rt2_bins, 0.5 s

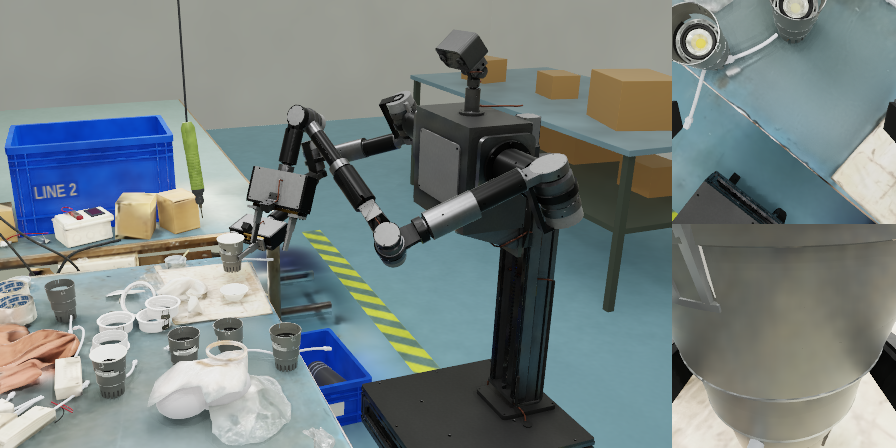R 689 -167 88, 79 56 -24, 58 -82 -1, 60. L 669 176 248, 32 24 -92, 61 -79 0, 82. Base. Head 8 40. Camera 1061 1722 870, -32 -88 -34, -94 34 0

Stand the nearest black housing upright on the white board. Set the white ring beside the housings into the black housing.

0 126 119 125 127 128 128 105 128 128 128 128 128 128 0 128 128 127 128 128
